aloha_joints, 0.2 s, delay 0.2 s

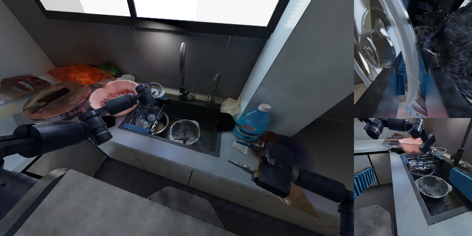R joints 145 -32 -2 126 42 0 -166, 407 -134 214, 28 93 -22, 96 -29 0, 92. L joints -132 -82 136 -54 0 62 28, 776 443 24, 57 23 -79, -73 -28 -62, 11. Torso joints 503. Base. Head 17 50. Camera 149 24 661, 61 20 -77, 30 -95 -1
[-2.307, -1.433, 2.382, -0.943, -0.008, 1.086, 0.489, 0.12, 2.529, -0.566, -0.027, 2.206, 0.727, 0.009, -2.892, 1.00, 0.503, 0.000, 0.000, 0.000, 0.301, 0.879]

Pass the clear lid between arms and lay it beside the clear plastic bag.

[-2.306, -1.433, 2.381, -0.961, -0.010, 1.101, 0.486, 0.00, 2.511, -0.576, 0.010, 2.207, 0.726, -0.036, -2.888, 0.99, 0.503, 0.000, 0.000, 0.000, 0.299, 0.878]
